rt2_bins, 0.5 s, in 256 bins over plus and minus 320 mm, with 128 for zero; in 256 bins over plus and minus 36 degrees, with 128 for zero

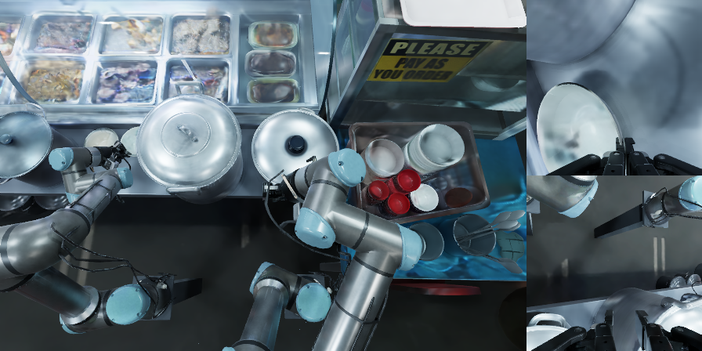R 302 -159 441, 2 47 -88, 2 88 47, 27. L 583 451 68, 40 -29 -87, -72 50 -49, 4. Camera 112 -132 1242, 30 -1 -95, -1 -100 0

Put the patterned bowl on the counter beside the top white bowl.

0 149 68 106 116 128 103 177 128 128 128 128 128 128 254
